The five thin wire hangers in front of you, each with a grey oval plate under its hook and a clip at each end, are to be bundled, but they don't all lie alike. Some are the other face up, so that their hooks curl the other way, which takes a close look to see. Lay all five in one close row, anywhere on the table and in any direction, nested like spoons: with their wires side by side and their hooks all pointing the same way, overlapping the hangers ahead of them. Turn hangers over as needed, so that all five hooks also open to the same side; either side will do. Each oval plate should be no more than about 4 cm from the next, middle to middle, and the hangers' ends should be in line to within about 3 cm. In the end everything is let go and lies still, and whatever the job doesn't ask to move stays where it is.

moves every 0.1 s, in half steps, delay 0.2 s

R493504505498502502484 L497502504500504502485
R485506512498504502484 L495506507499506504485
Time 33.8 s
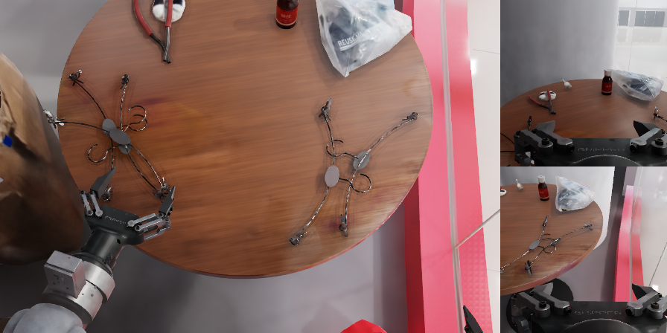C567 R594711284495558581600500507103e560669142 L464710338534529590594498465102e403683186

R467510528497508504472e519506508 L483514522496516515474
R452516538493512507481e526514515 L476520531493526521482e418492573
R441516542491510509472 L465518541493528525474e410486586
R441512544493508511481 L468520538493528523483
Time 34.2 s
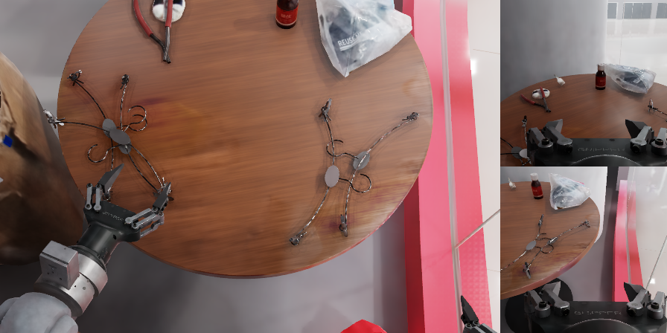C567 R590714288499562579600503499075e564670144 L462712341542534584589504454074e396682193

R444514539493508509472 L466518538491528523475
R444520533491506505481 L463520539489528524483
R442520535493508507473 L459518539487530526474
R442518539493508507481 L455520540483532528482e418430621
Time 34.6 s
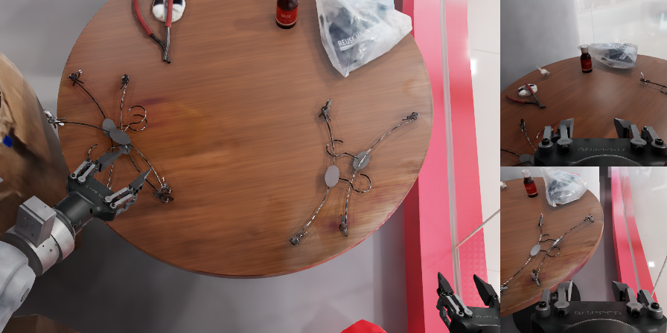C567 R581717295501565576599509491049e578670148 L458715347551546573577513438050e381677209

R441518544493510509488e569538582 L447516543481532529484e421410631
R443516545493510509500e552550590 L445518541480532531493
R441520546491512509500 L438518538480530531500
R439520548491512509500 L434514534482528530500
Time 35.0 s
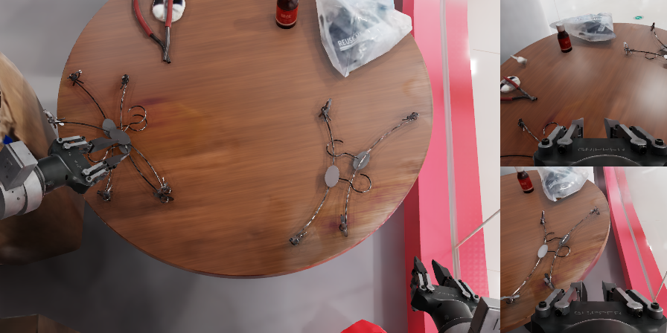C567 R570721303504570571597514480027e591677164 L449719355556566550553517417025e366662236

R434520553491512511500e480576599 L427510529482522530500
R436520552491514511500e466572599 L427506527481518529500e501456576
R430522557491516511500 L425502525483516528500e508474565
R425526560490516513500 L420500522485514528500
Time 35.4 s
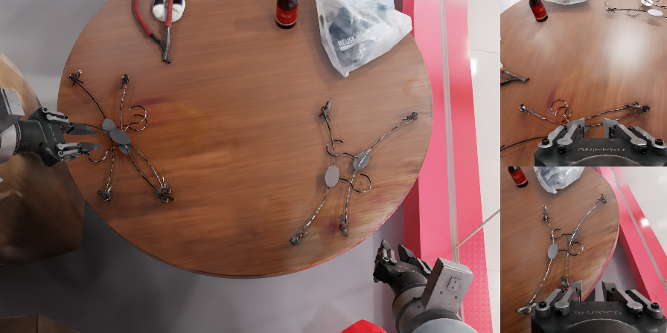C567 R558726312507576565593518469027e587692182 L437721359548583530533514407025e362650255

R414532567488520516500e418560617 L420498520483514528500
R408536574486522516500e423546626 L420498520484516530500
R425542560489516511500 L422496522484514530500
R449546541493510509500 L424494520482514530500
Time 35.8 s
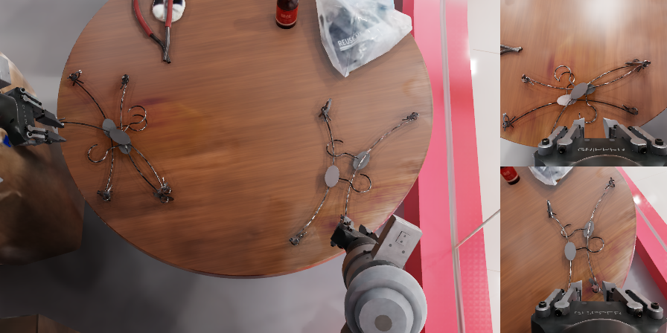C567 R543732324508582557585523454027e574703201 L421721362531594514518509402025e365648267

R478544515494506503500e520496532 L447496515486508520500e516476546
R491534507e549490524 L471498510493504511500e503468526
R504518501 L478502503497502506500
R500508500 L492500501
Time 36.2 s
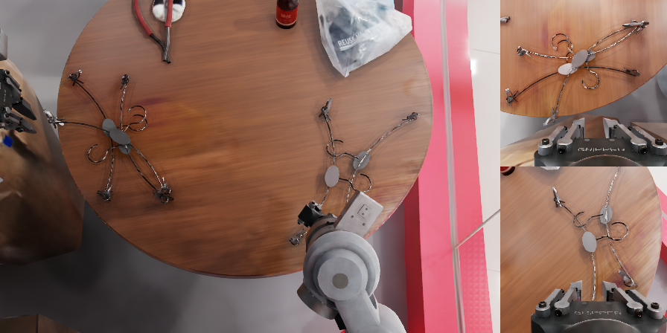C567 R536740329508584554582525448027e569706212 L410720365517599504510502401025e369646277

hold
hold
hold
R501520510
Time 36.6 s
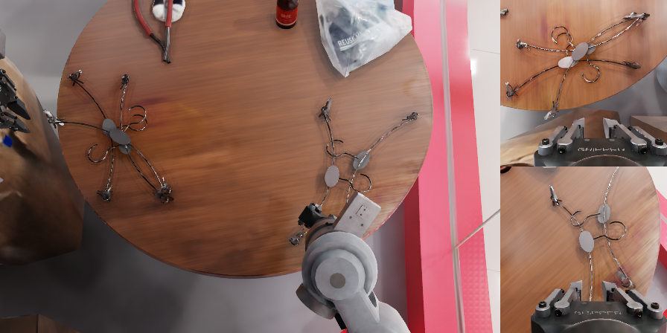C567 R536741329508584553582525449027e573705213 L409720365516599503510502400025e369644278

R502542518
R507562521e530490518
R507568525e533490524
R511558525
R507546523
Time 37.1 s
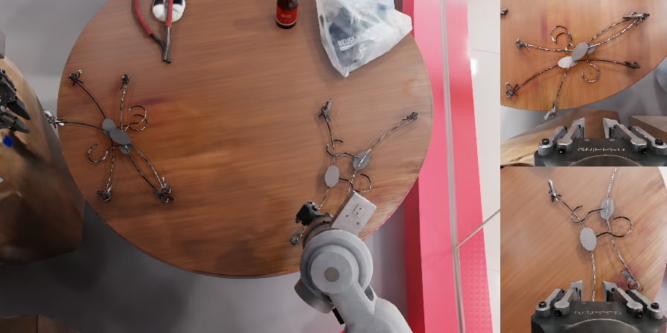C567 R536751334507584554582526449027e575704215 L409720365516599503510502400025e369644278

R504526516
R503514510
R500506504500500500474e518494512
R500502502500500500474e520492512
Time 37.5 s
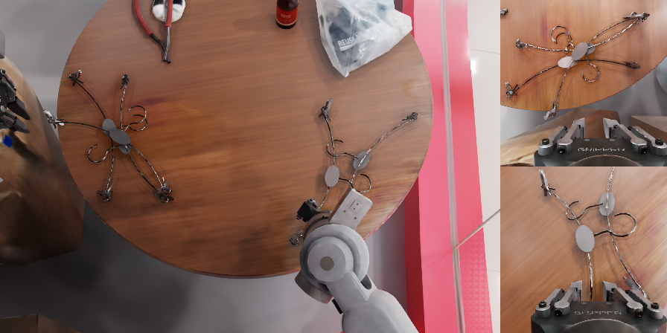C567 R538757337508584553582525449027e577703218 L409720365516599503510502400025e369644278

R502500502500498498483
hold
hold
hold
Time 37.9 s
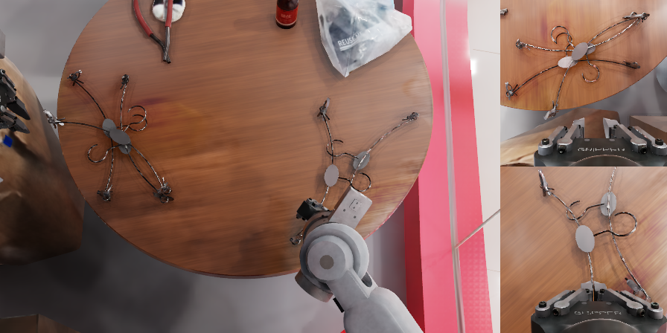C567 R537757337508584553582525449003e579703220 L409720365516599503510502400025e369644278

hold
R502482500
R502462500
R499426504
R499402506
R493396511
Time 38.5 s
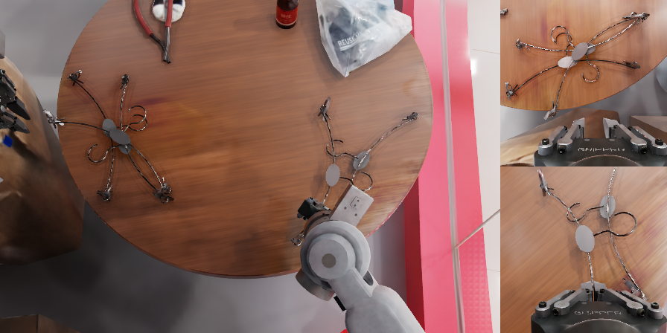C567 R538752336509585552583523449003e579703221 L409720365516599503510502400025e369644278

R491402511504496503498
R477436523505486505498e536480544
R468464536503476508498e555468552
R454490552501460508498
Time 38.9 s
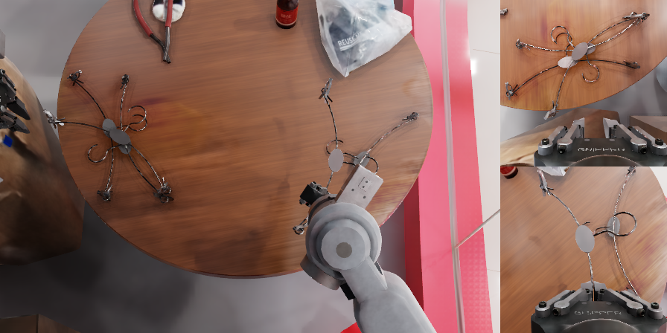C567 R535734338504585553584526453003e581701227 L409720365516599503510502400025e369644278

R438502566501448512498
R434508569500446514498e550450578
R440510566499448512498e573418602
R466518553501462506498
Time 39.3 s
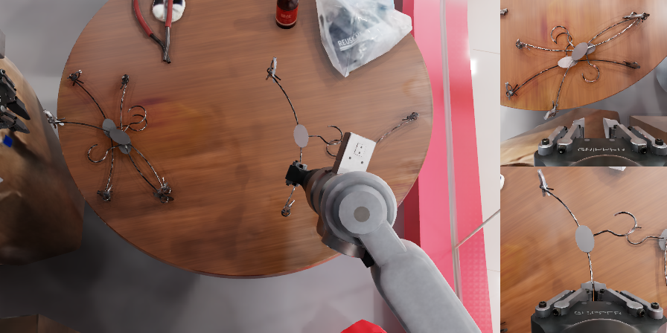C567 R523733347481584552592534480003e588695237 L409720365516599503510502400025e369644278

R484530536500474502498
R492534515498488500498e527458537
R503528508e523466523
R502514502
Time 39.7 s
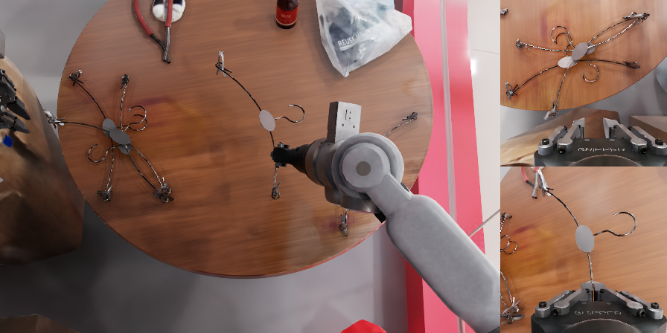C567 R515737356464582545592539503003e598683251 L409720365516599503510502400025e369644278

R500506500
hold
hold
hold
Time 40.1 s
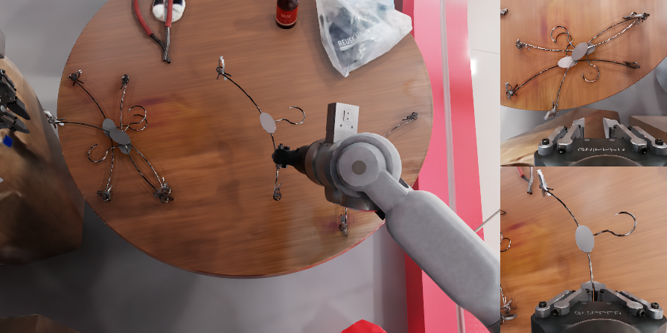C567 R515740357464582544592538503003e600680253 L409720365516599503510502400025e369644278

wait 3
R498520500
R498542500
R500564496498502500498
R499572494e504488514
R500562496e509478521
R508550499
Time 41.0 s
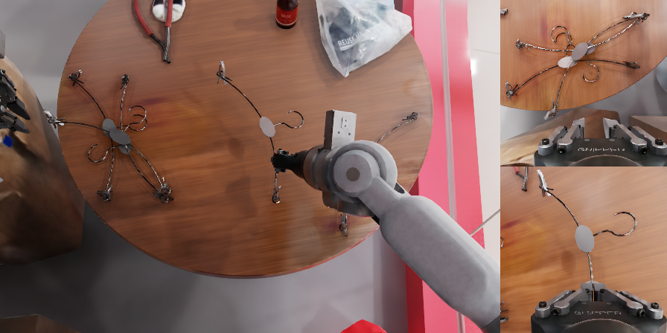C567 R515748357464582545592539503003e599681253 L409720365516599503510502400025e369644278

R506530501
R500520498
R496508499498500500518e508478519
R498504498498500500518e513470523
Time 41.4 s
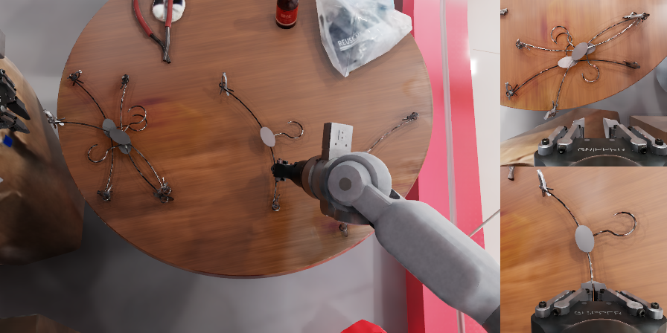C567 R516756357464582544592539502003e601678256 L409720365516599503510502400025e369644278

R504498503502500498515
R504502500502500498505
R500504496
R500502496
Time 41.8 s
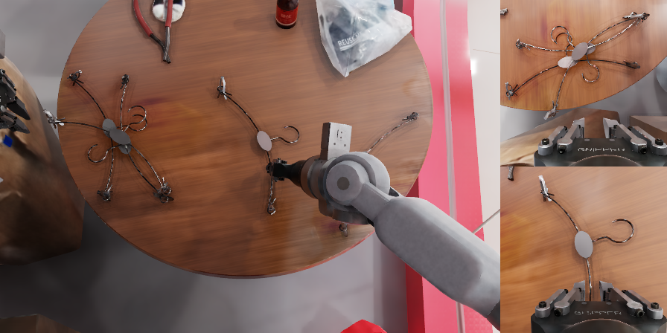C567 R515757357465582545592539502019e602675258 L409720365516599503510502400025e369644278

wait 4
R503486496 L504502503502502504500
R507470493 L509506507503504506500
R511442489 L530516518504514516500
R513422488e538460499 L544526531507524523500e532498548
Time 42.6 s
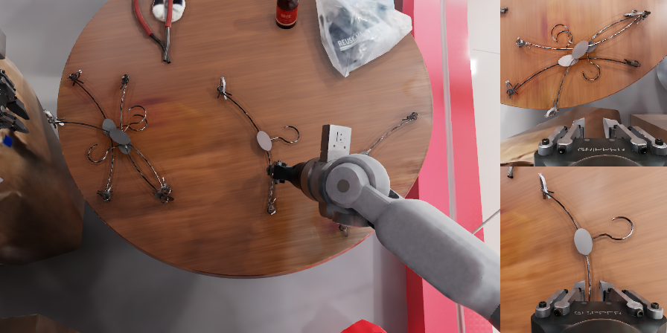C567 R516755355465583544593538502019e604674258 L409721366514599504509503400025e371644280

R516416500500504504500e538454501 L569534540508534529500e549496567
R522420511501506506500 L564538546509536539500
R534434546502516514500 L568542544508534535500
R546444577501526522500 L559542537508530531500
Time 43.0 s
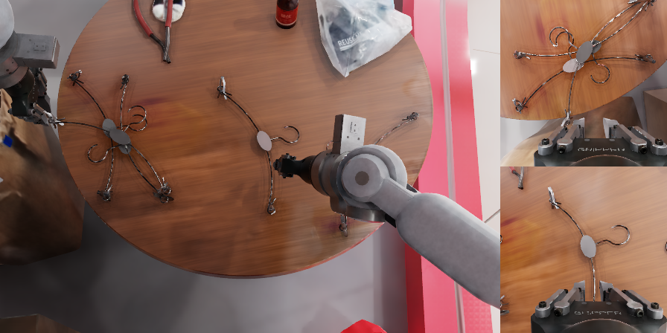C567 R519743354464583544592540500019e609669257 L417726372496600508490507401025e377645288

R559450602499534526505 L533540526505520522500e543496539
R566450611499536528505 L524542515503512512500e528492527
R559452604501534526505 L497532510503502506500
R552458590501530524500 L498526502
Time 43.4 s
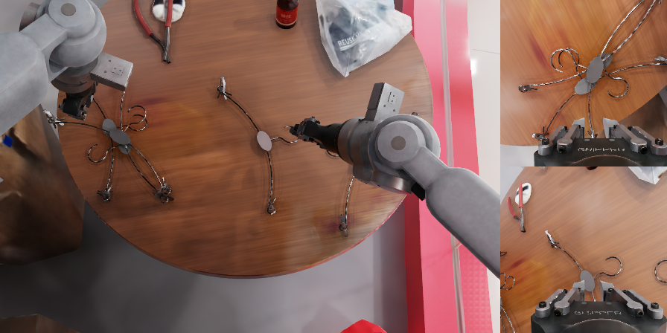C567 R527732368460577550583553484022e610666257 L428735379480597515470508405025e389647298

R531474557500518516500 L500514500
R518484534501510508500 L500508498
R504490516 Le499484506
R499492508e503490506 Le499482506
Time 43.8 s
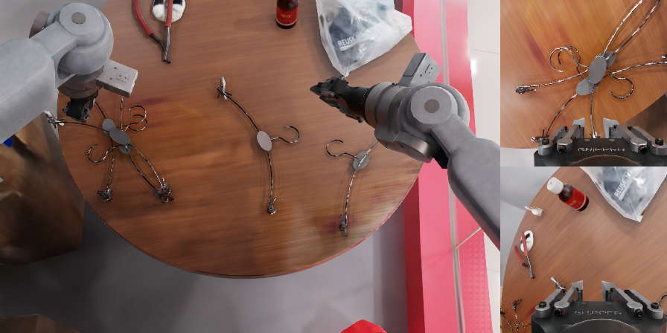C567 R536726382460572557571564470025e609666260 L428739380478596516470509405025e390647299

R499494506e503490506 L496496502
R502496504
R500496502
R500496502
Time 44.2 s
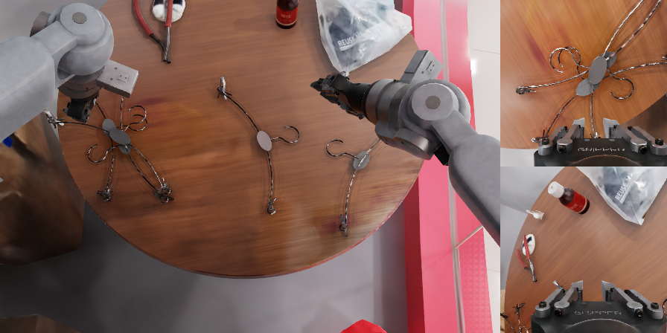C567 R536725383459571557571564470025e609665260 L428739380478596516470509405025e390645300

hold
hold
hold
hold
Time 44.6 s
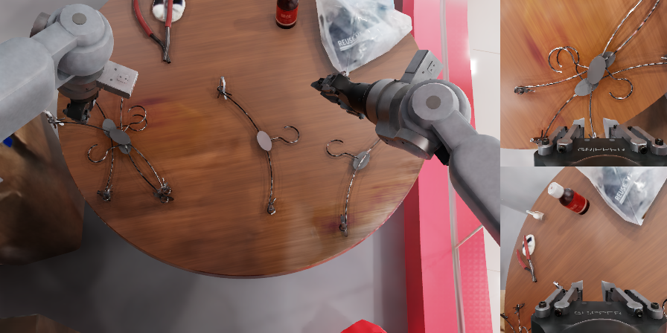C567 R536725383459571557570564470025e609665260 L428739380478596515470508405025e390645300

hold
L497520504
L491542509
L485562508
L483566510
L485558508
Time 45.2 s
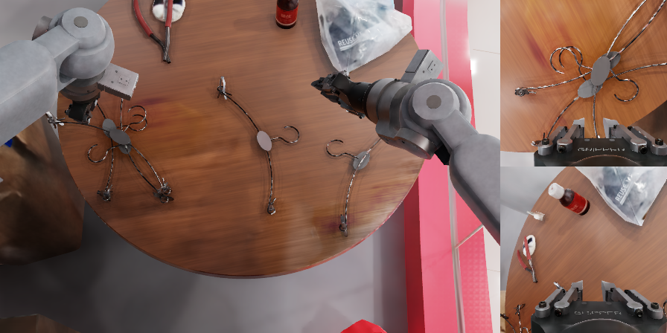C567 R536725384459571557570564470025e609665260 L427745382479596516470509405025e391647300

L484548504
L488530501e509500507
L494518499e507494507
L496506502500502502474
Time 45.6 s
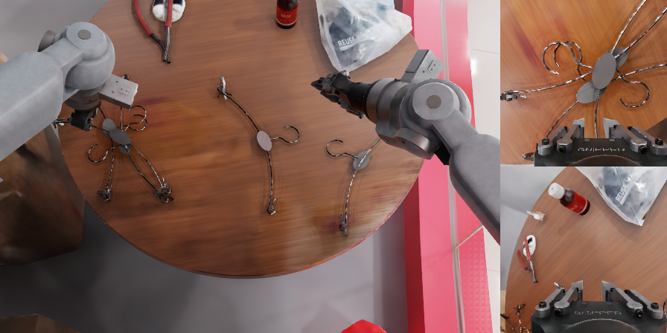C567 R536725384459571557570565470025e609665260 L425755382479597515470509405025e394650301

L498502502500500502474
L498502502498500500484
hold
hold
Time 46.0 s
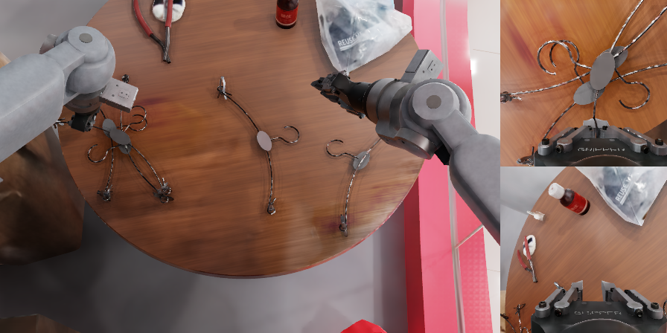C567 R536725384459571557570565470025e609665260 L425755383478596516470508405002e394650301

hold
hold
L500482500
L500462500
L502428504
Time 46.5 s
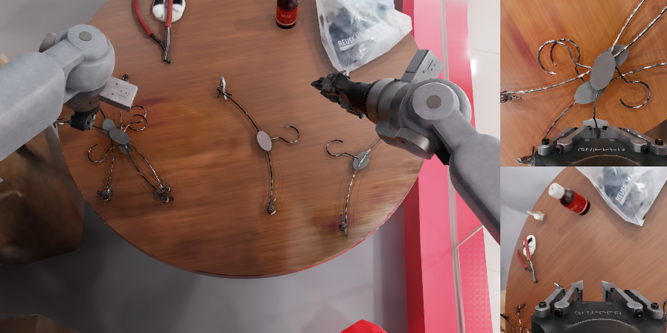C567 R536725384459571557570565470025e609665260 L424755382478597514470507405002e394649302

L504408501
L513404504502504500498
L519410504
L555444501500514502498
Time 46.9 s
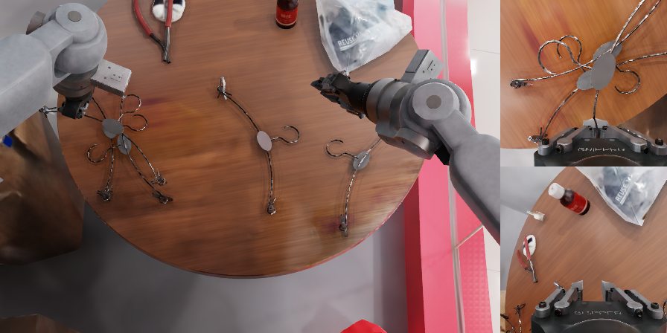C567 R536725384459571557570564470025e609665260 L424741383478596514470507405002e392644302

L587472503499522504498e538472534
L627498498495532505498e566480548
L634502506495536507498
L635508503495536507498
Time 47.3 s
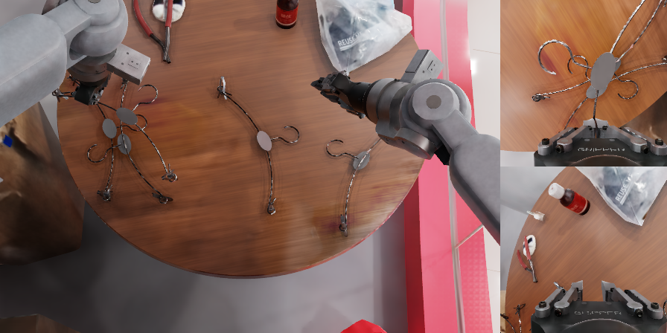C567 R536725384459571557570564470025e609665260 L441732383478596516456505410002e398639307

L633510504495536507498
L634508506495536507498e608484541
L632506506495534507498e617478536
L624504509495532509498
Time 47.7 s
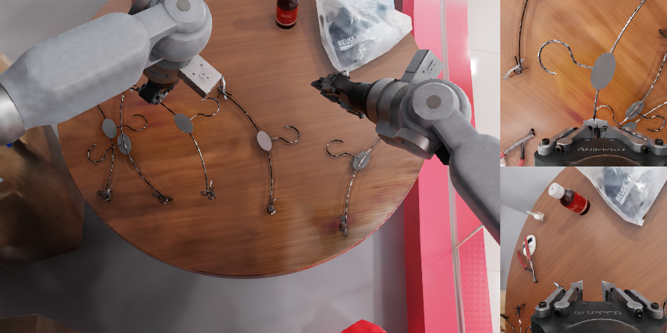C567 R536725384459571557570565470025e609665260 L466733383478596518436500423002e415639315

L620506507495530509498
L586516508497522506498
L549526508499512504498
L511530507e530498500
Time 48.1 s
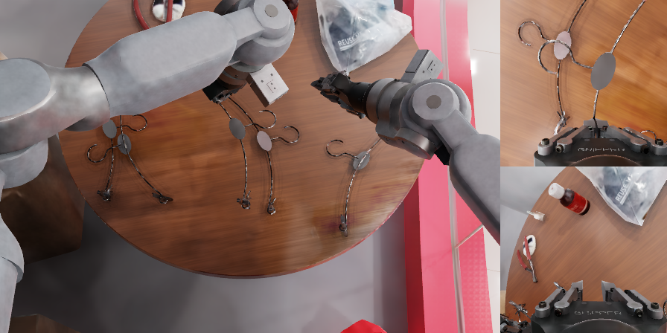C567 R536725384459571557570565470025e609665260 L495735383479596520419494442002e438637320

L502528502e516492500
L493510507
L495502505
hold
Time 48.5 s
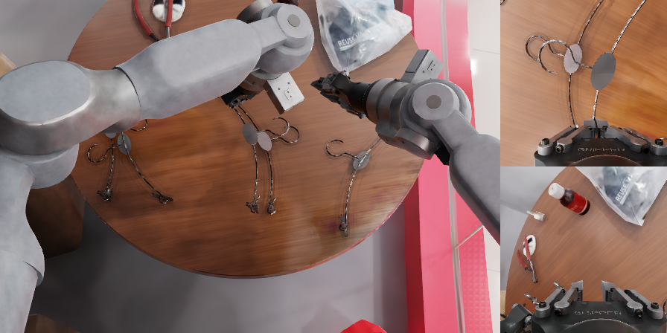C567 R536725384459571557570565470025e609665260 L497740383477596519418492443002e445637320

hold
L501520506501500494498
L501540510501498492498
L495560507499496492498
L497566508501496490498
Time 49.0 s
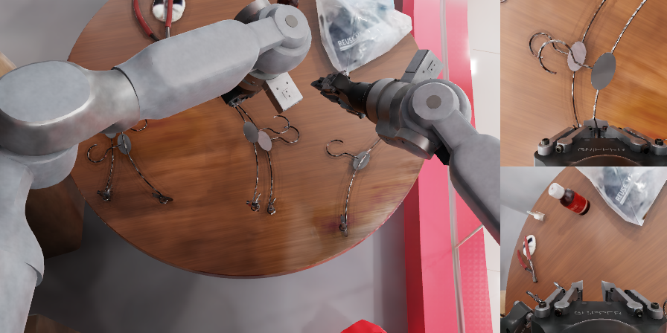C567 R536725384459571557570565470025e609665260 L497743385480596520418495443002e445639319

L499556504501498494498
L496546499
L500528500
L498518498
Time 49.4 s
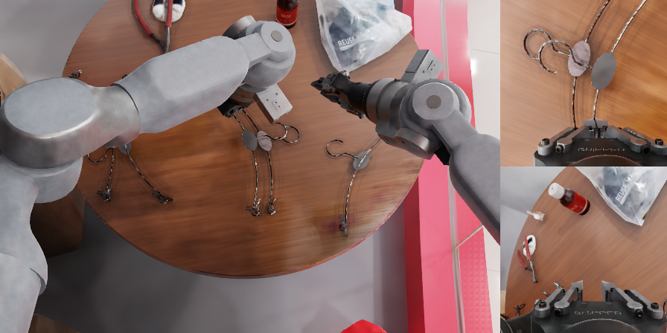C567 R536725384459571557570565470025e609665260 L497754386484597521419499441002e445644318

L496508500498500500518
L498506498498500500518
L498504498500500500514
L500504498
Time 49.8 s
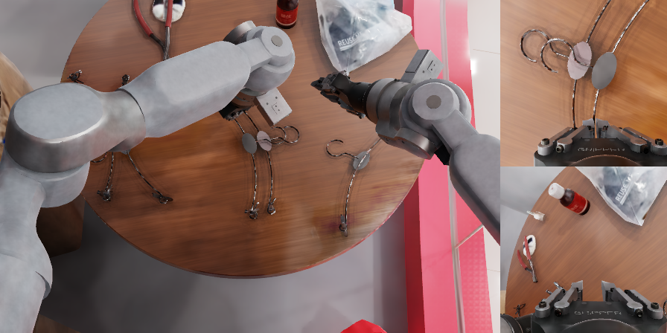C567 R536725384459571557570565470025e609665260 L497756387484597520419499442015e446646317

L500504496
L500504496
hold
hold
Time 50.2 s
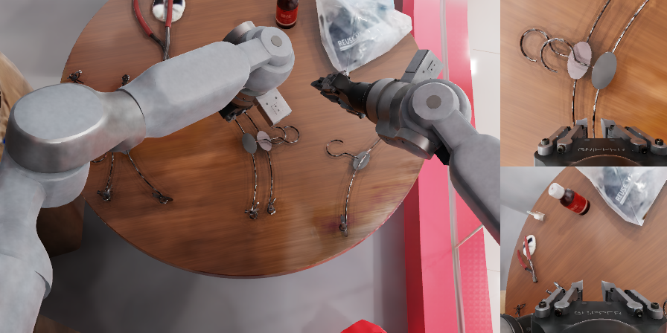C567 R536725384459571557570565470025e609665260 L497756386484597520419499442018e446646317

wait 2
L502482498
L504464498
L508434497
L511416495
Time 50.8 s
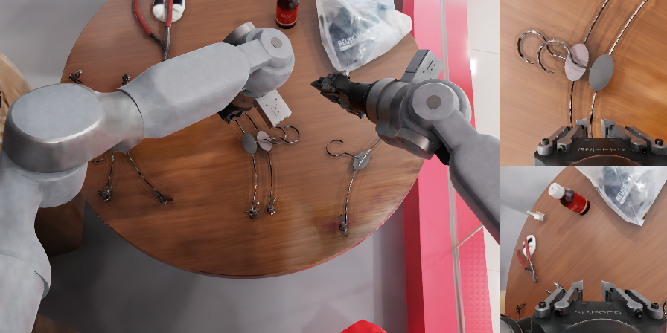C567 R536725384459571557570565470025e609665260 L496754385484597520419498442018e444644318

L493420495504506500500
L473434495506512499500
L427462495510524501500
L401480496516534500500
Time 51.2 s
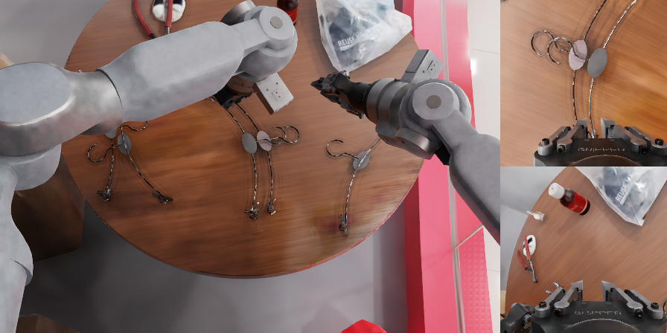C567 R536725384459571557570565470025e609665260 L494739385485596523417500444018e433636319

L378492491518540500500
L379492487518544500500
L378488489518544500505
L376488489518542500505
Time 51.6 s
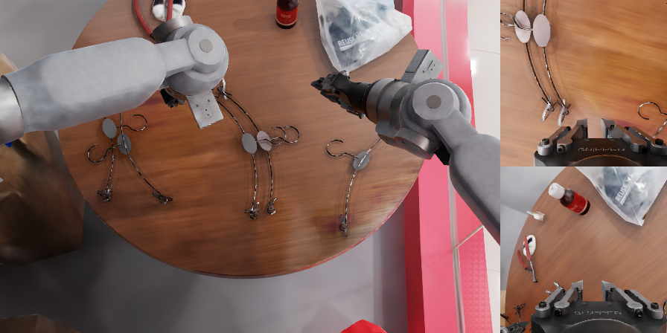C567 R536725384459571557570565470025e609665260 L469736387492592539406506467018e406630312

L382492490518538500500
L388494492516536500500
L422510491510526501500
L449524496506514501500
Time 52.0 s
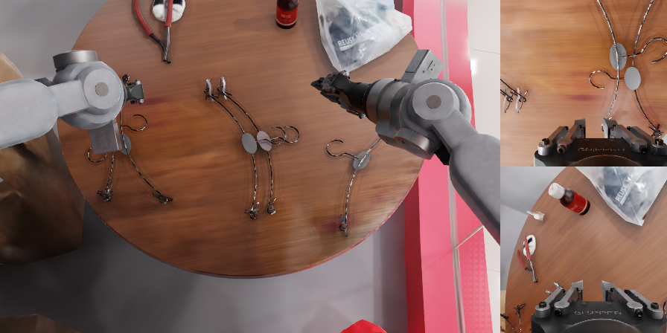C567 R536725384459571557570565470025e609665260 L445734387506585552400508497023e382626298

L486530498502508500500e491518489
L486528500e498520496
L496514502
L500502504
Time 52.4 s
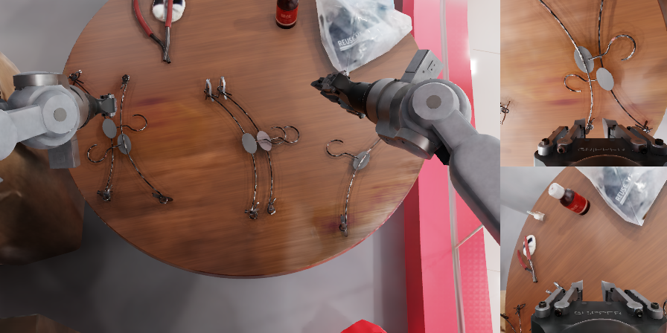C567 R536725384459571557570565470025e609665260 L438739386509584554400508504023e376626292

L500498504
L500498504
L500498504
hold
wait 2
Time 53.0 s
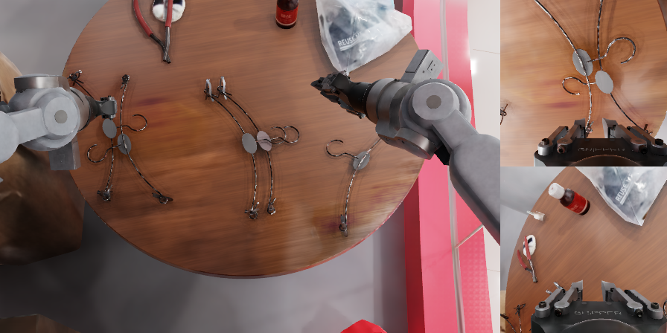C567 R536725384459571557570565470025e609665260 L438740386509584554400508504023e376628292

hold
L501518510
L504538520502500500500
L505554528
L502560530502500500500
L500550530
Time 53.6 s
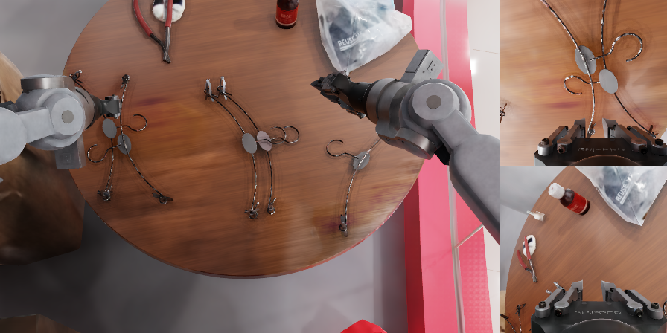C567 R536725384459571557570565470025e609665260 L440744389510583554400509504023e379629294

L493542525
L494524517
L495514509
L497506504500500502476
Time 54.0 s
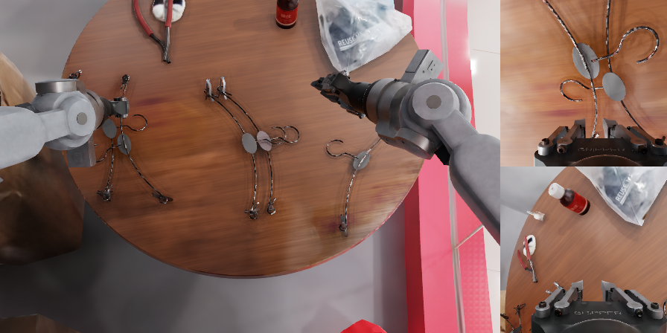C567 R536725384459571557570565470025e609665260 L441754394510583555401509504023e384634299

L500504500500500500476
L498502498500500500485
L498502498
L498502498
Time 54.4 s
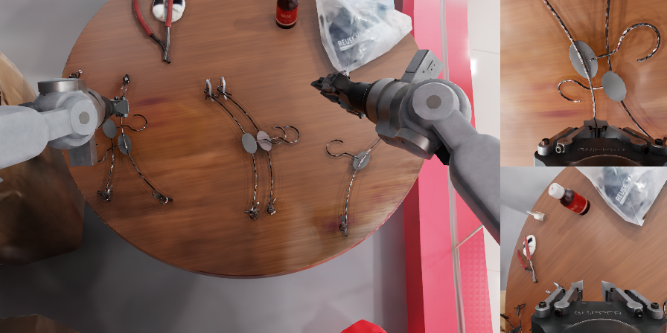C567 R536725384459571557570565470025e609665260 L441754395510583555400509504002e385634299

L498502498
L498502498
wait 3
R496498497500500504500 L498484498
R493494493501498506500 L498464498
R481486476500496520500 L504428503
R469476462502496532500 L513402504
R461472442503494542500 L519394506501502496498
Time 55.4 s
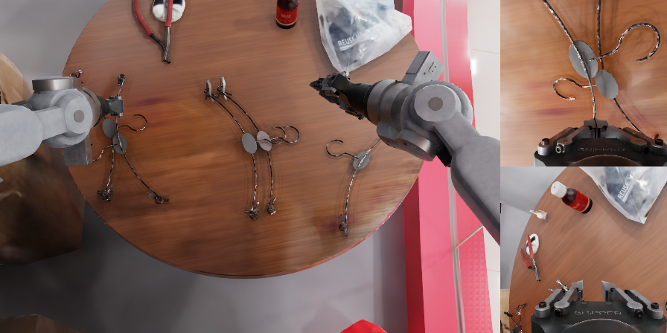C567 R534723382453567557566570472025e610666257 L438749394508583555400507504002e382632297

R449464430504490552500 L520400502501504492498
R446462426505490556500 L542418495503508475498e465488464
R449464428503492554500 L560430493504510463498e463500458
R446462426503490554500e506520453 L577444484502514451498
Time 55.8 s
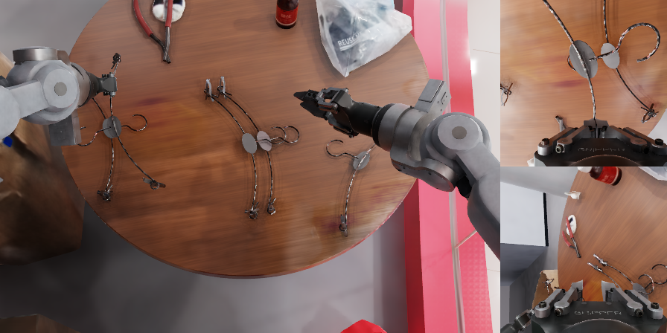C567 R524714370430544556539589478025e614670247 L442730395516582555401516506002e377626292

R446460426505490556500e499520462 L589444485503518443498
R446466426503490554500 L583448486505516441498
R444472424501490554500 L577448488503516441498
R450472436502492550500 L577448488503516441498
